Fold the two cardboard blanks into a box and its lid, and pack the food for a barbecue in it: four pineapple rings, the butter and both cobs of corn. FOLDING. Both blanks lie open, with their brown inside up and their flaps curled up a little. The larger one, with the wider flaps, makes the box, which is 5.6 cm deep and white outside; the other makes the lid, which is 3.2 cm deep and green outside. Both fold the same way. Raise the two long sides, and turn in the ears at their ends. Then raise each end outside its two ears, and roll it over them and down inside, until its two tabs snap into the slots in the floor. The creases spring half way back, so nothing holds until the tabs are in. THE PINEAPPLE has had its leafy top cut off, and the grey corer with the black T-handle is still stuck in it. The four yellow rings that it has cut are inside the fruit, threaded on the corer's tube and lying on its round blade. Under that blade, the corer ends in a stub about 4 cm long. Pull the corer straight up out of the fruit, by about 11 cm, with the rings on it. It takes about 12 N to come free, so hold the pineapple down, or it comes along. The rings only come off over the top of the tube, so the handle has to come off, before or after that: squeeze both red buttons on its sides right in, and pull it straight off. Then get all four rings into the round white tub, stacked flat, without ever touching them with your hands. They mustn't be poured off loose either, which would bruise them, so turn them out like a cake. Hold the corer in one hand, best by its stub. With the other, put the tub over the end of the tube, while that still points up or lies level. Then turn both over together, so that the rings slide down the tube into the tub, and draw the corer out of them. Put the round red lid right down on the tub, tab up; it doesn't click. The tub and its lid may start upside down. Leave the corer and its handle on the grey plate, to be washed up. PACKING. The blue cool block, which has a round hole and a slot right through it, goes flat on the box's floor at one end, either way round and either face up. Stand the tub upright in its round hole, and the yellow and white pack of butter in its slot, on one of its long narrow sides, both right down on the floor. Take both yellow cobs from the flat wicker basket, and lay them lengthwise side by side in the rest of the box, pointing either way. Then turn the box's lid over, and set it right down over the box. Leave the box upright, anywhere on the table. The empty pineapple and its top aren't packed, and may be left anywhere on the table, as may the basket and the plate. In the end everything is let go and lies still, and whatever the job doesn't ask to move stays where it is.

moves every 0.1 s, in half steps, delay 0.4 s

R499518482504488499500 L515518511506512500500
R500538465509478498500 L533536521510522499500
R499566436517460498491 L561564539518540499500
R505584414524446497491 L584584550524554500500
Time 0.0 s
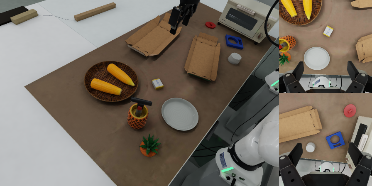C552 R655590541497600501557501582087e754550475 L549600408502600499565500576088e635548327

R514598397529436496485 L602596555528562501500
R523606389531432496493 L611602553531566501500
R528610388533430494487 L615604552532568503500
R529612392534430496493 L614606550532568503500
R527612394533428497487 L613606549532570503500
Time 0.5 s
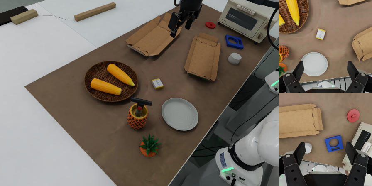C552 R652598535497600504545497589078e756549472 L554607413503600505576495565088e637548326

R526610395533428497494 L611604550532570503500
R526610398531428496488 L607602551534568501500
R523608398531428496494 L605602553534568501500
R520606400531428496487 L604600554533568500500
R517604400530428497493 L602602555531568501500
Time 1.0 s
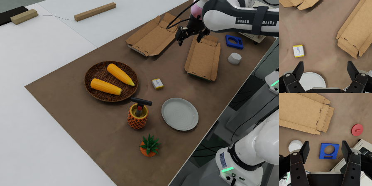C552 R651621511495597522499478598062e770548461 L575629427510597522597485520088e643548320

R514602400530428497487 L598604559531568501500
R511602400530428497493 L595606562531568501500
R510602401530428497488 L593606564531570501500
R509602400530428497494 L592608565531570501500
R506596405527434497489 L585600563528564501500
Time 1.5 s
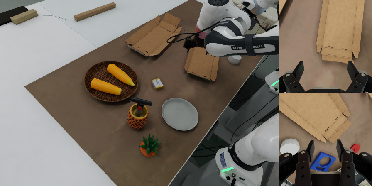C552 R652642490485593535456462582046e777548455 L595648438523591533595486473088e642548322

R501592409524440497494 L575594561527558500500
R497578438516458496494 L550576552520542501500
R493568463509474498500 L531562542515526502500
R492544486503488500500 L514538533510514502500
R490524495 L507518526507506502500
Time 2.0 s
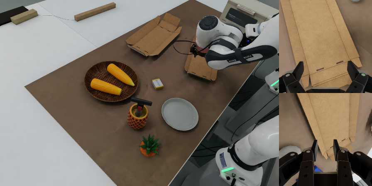C552 R653660473471586541427452549033e776549453 L612666447538585536577493436088e636549333

R490510498 L505502520
R490500498 L505494517
R490496498 L505494514
R489496500 L505496514
R490496501 L505498512
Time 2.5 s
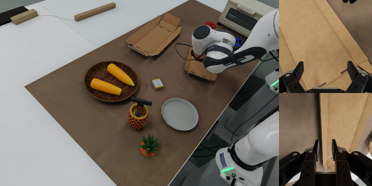C552 R654672465465584542418451531027e769548453 L618678451545582535564498423088e632552344

R493498501 L504498507
R496498498
R499500499
hold
hold
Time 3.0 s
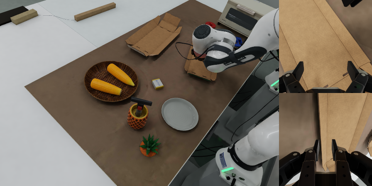C552 R653672465464584541419450531027e769548453 L619677453544582536564500423088e632552345

hold
R494520503 L501520499
R486538505 L503540497
R483548505 L506558497
R480554505 L509568495497502500500
R484540501 L509560495
R487524498 L504548496
R492510497 L503534500
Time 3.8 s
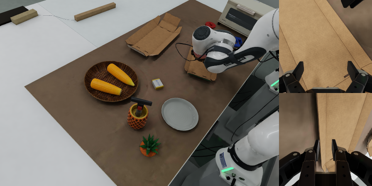C552 R652673465463583542419449530027e767548454 L619678454544582537564500423088e632552346

R496500498 L500526503
L500516503
L500508503
L500508500
L501508499
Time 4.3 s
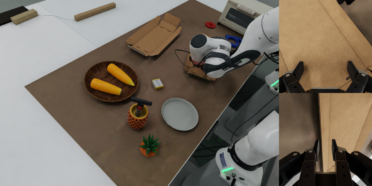C552 R650680466464584541419450531027e758549458 L620689452545582535563499423088e630555352

L501508499
L501508499
L501508499
L501508499
L501508499
L501508499
L501508499
L501508499
L501508499
L501508499
L501508499
L501508499
R497516500 L500514500
R490530501 L500518500
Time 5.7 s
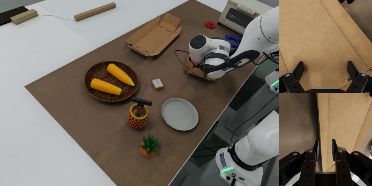C552 R649680466464584541419450531027e758549458 L620690453545582536563500423088e629555353

R484540504 L500518500
R479546503 L501518499
R477544499494502497500 L500518497
R478540496494502497500 L500518497
R480532493494502497500 L500518497
R485522492 L500518497
R486516494 L500518497
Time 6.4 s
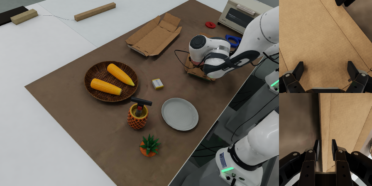C552 R649683467463582543420448529027e755549460 L620690453545582536564500423088e629555354

R487512495 L500518497
R490512495 L500518497
R490512495 L500518497
R492512497 L500518497
R494510497 L500518497
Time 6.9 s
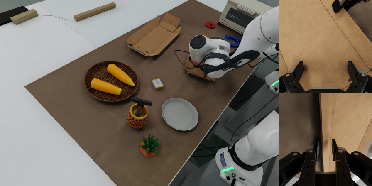C552 R648686467464583543419449531027e750550463 L620690453545582536564500423088e629555354

R497510497 L500518497
R500510497 L500518497
R501510499 L500518497
R503510497 L500518497
R503510497 L500518497
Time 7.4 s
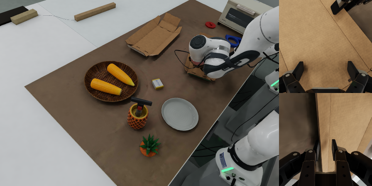C552 R647686467464583542420449531027e749550463 L620690453545582536564500423088e629555354

R499506499499500499472 L500518497
R497504500499500499472 L500518497
R491504502499500499473 L500518497
R486500505499500499488 L502518496
R489504502499500499490 L502518496
R496510501497498497492 L500518494
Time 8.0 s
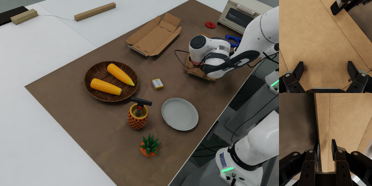C552 R646686467464583542420449531019e749550464 L620690453545582537564500423088e629556354

R503514497499498496495 L500492494
R503516497 L500466494
R506492497493500487500 L500424494
R509470498490500477496 L500380494
R511462512488498473496 L490358498499498499500
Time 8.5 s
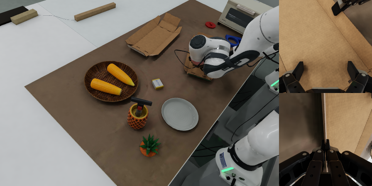C552 R644685468463582543420448531004e748551464 L620690454544582537564500423088e629555353

R512454527490494477496 L479356498499494499500
R516452562494490478496 L453384502497488497500
R520452590493486477496 L432412508496484496500
R524452621493484474496 L403446527493476495500
R528454643490480471496 L379470543493470495500
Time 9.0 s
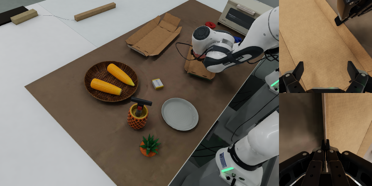C552 R645683468472588539416458534004e749550464 L619678457543582537563502423088e631553349

R527460654489478470496 L357486563493466495500
R526468658490476468496 L341496578493462495500
R523476658491476470496 L329502589492460497500
R517482655491476473496 L323504594493458498500
R512490655491476476496 L323502597493458498500
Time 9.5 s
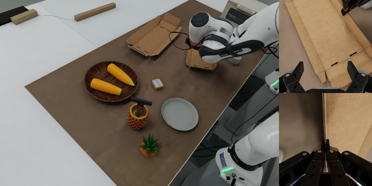C552 R648678487487594532407477530004e753549465 L604665464538581545574503432088e630552345

R507492656492476480496 L322500598494458497500
R505494656492476486496 L322498598496458498500
R502494656492476488496 L322498598496456498500
R500492657493478493496 L338508589494460500500
R499492658494480497496 L354516580494466500500
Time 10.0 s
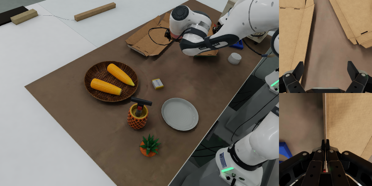C552 R654675519501596529402495518003e751550472 L575665479526581552588501453088e620560359

R494490660496482501496 L385534562496474498500
R492490662497482506496 L409550546496480498500
R484490664497484511496 L437566526497486500500
R481490666497486514496 L457576512496490501500
R474490667498492518496 L471568504497494500500
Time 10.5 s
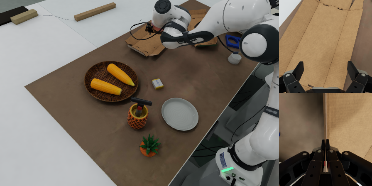C552 R657676546504596527400503507003e746553482 L550666494515581556597500474088e610572371

R469490670499498520496 L481556503
R458490661500508521496 L484526504
R451490654502516523496 L484502501
R435494622502528523496 L484484501
R425498596505538523496 L486478499
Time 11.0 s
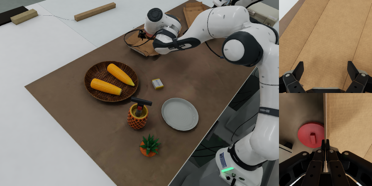C552 R660676580500597526400499501003e742560496 L540683500510583555598500482088e605585379

R414506563506554522496 L487478498
R406512537506562522496 L489480497
R417516522508552517496 L492484494
R433520515508540512496 L497488494
R458520517507524507496 L503492494
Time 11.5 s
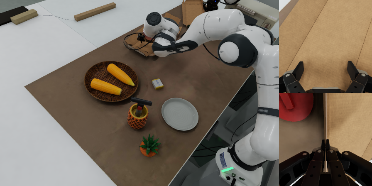C552 R655678603494596527402489518003e737570508 L539687500509583555599500483088e603588381

R475520520507514505496 L507494496
R486510518506506503496 L509496495
R488510514506502503496 L507496496
R491510511 L504498496
R491510511 L503500494
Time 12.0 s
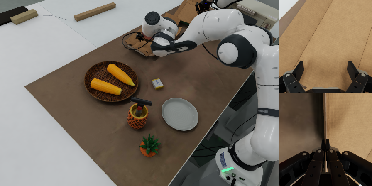C552 R644684604495595530411482543004e728577511 L537686500509582557599500484088e602588380

R491510511 L500502494
R491510511 L500504494
R490510509 L500504494
R490510509 L500502494
R491510511 L500502494
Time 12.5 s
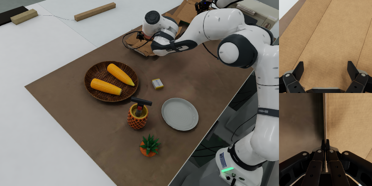C552 R643684605495595531413481545003e728578511 L538685501510582557599499483088e602588380

R491510511 L499500496
R490510509
R490510509
R491510511
R491510511
R490510509
R500506503507500510532
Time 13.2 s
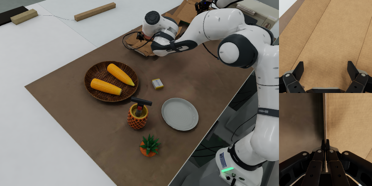C552 R643684605495595531413481545003e728578511 L538685500510582556599499483088e602587380

R512504495511500517532
R516502491513500523532
R519488488514500525521
R525452483512500519509
R536432478507500510500
R534400477504500504500
R522370480504500504500
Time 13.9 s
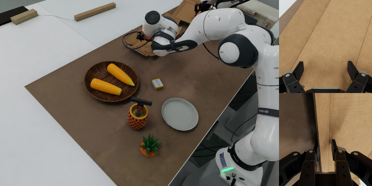C552 R643687606488593534414473544031e728577511 L538685500510582556598499483088e602587380

R507374469
R498390456500498506500
R480424434498498507500
R467450419495498510500
R445466393494498511500
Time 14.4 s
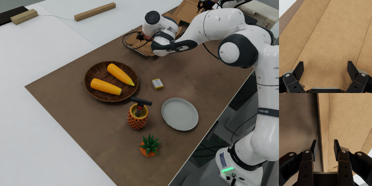C552 R646678605484591538416467544036e732571507 L538685500510582556599500483088e602587380

R428472371492500512500
R410470352491500517500
R404468342492500518500
R402466340493500520500
R402464343493500520500
